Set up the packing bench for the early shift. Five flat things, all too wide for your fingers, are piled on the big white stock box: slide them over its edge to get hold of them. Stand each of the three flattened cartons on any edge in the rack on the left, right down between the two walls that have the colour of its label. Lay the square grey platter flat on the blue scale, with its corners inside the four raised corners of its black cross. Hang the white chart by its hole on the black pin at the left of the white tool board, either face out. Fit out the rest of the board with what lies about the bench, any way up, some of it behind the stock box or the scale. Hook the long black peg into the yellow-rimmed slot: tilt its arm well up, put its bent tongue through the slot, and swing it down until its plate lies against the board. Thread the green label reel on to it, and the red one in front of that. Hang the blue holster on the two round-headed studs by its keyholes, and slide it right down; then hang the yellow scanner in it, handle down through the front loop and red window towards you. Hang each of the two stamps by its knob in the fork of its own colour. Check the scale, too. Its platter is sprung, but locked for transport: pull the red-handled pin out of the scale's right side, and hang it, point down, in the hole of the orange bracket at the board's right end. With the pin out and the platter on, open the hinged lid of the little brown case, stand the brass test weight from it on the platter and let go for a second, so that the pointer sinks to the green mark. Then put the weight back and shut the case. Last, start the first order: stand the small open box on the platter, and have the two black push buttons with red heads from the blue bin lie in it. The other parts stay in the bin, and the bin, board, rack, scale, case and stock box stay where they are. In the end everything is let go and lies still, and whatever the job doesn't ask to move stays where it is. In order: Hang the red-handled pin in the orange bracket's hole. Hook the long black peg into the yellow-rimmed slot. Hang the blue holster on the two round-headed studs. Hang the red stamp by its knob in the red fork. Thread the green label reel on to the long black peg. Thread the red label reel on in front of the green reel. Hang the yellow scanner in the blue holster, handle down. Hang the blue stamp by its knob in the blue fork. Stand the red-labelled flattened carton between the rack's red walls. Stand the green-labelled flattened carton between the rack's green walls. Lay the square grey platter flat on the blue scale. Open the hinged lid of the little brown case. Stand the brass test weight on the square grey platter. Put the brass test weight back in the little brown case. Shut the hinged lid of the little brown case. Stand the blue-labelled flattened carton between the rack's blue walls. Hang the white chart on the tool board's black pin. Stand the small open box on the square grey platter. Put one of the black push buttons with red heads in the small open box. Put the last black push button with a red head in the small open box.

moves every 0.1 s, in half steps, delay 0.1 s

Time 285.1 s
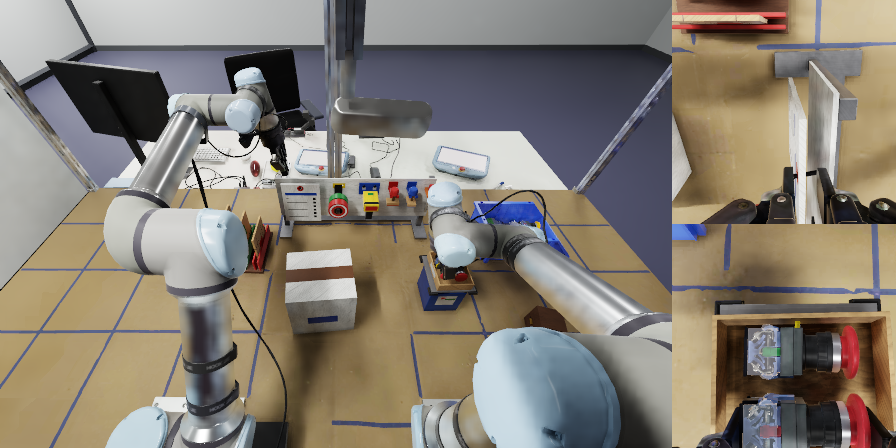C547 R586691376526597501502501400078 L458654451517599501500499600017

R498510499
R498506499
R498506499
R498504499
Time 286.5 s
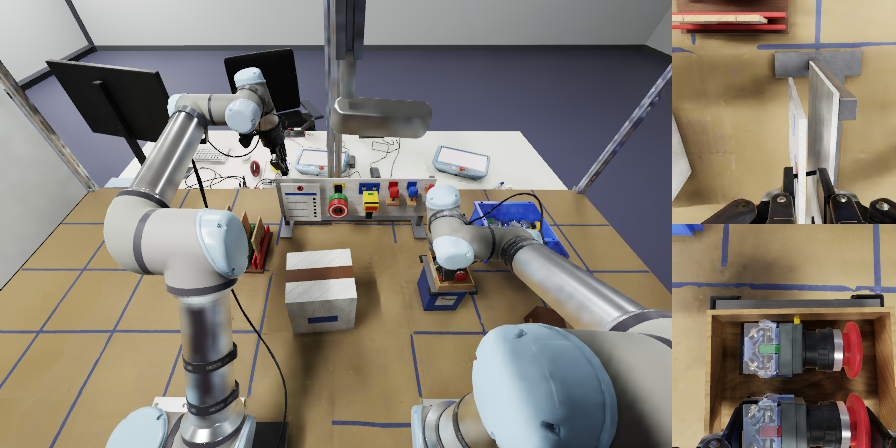C547 R585693376526597501502500400083 L458654451517599501500499600017

hold
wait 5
R494478499
R487456498
R480428499
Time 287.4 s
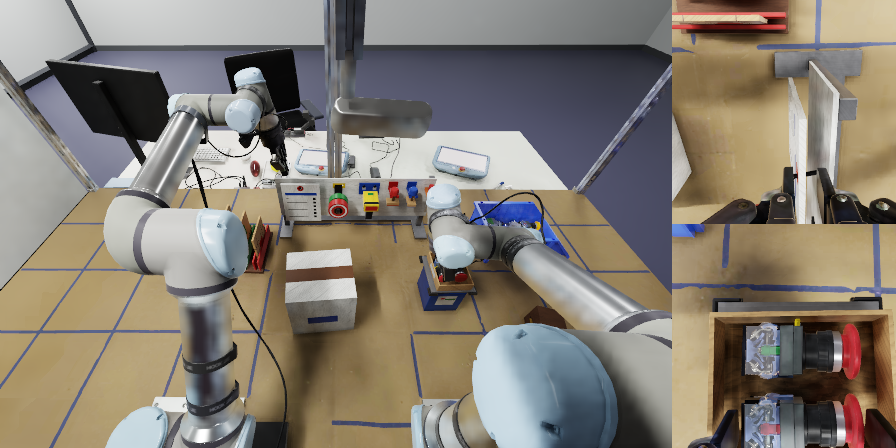C547 R585692376526597501502500400087 L458654451517599501500499600017

R474406498
R476396499
R479392498
R483396498
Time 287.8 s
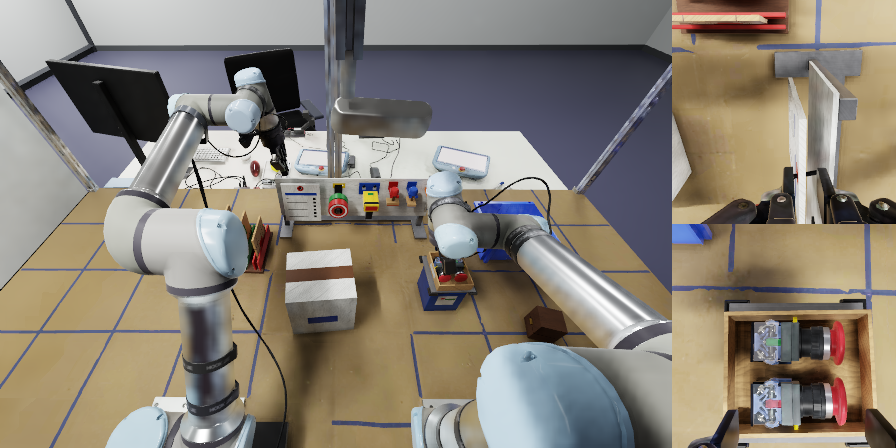C547 R583682376526597501502500400087 L458654451517599501500499600017

R490400497
R492416498
R496430498
R496454498
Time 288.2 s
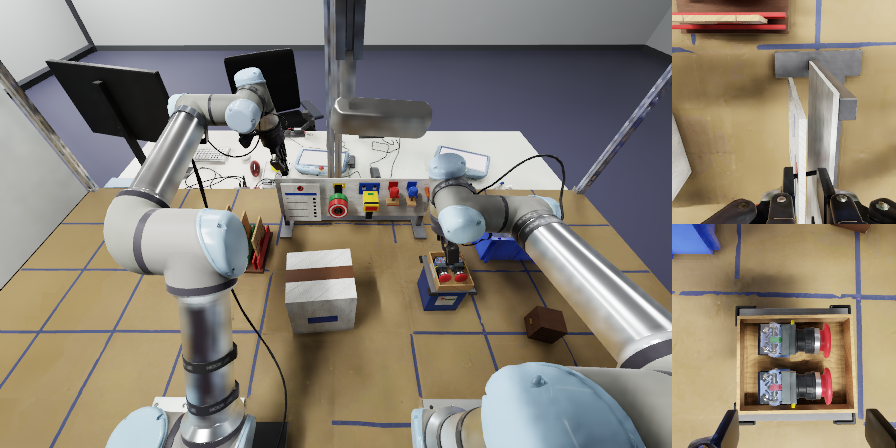C547 R582670376526597501502500400087 L458654451517599501500499600017

R498472499
R498486499
R498492499
hold
